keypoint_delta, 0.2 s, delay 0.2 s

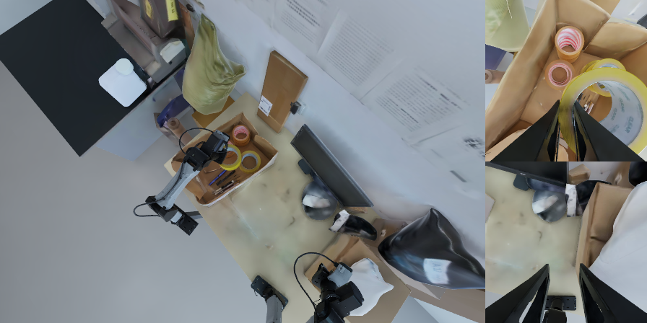R 332 929 -244, 28 88 39, 81 1 -59, 43. L -110 990 265, 23 90 36, 88 -3 -48, 20. Camera 1235, 0 98 21, 100 0 0

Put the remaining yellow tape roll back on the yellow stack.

R500500500496500503504500497 L562500502484494525518493504
